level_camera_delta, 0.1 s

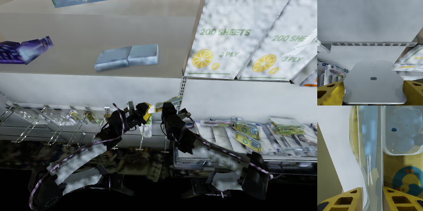R 43 525 419, -13 3 99, -3 100 -4, 18. L -48 548 402, 73 7 68, 5 -100 5, 59. Camera 882, 0 79 62, 100 -1 0

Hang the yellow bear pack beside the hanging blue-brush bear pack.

R500501500500500500524 L500500500501500500486
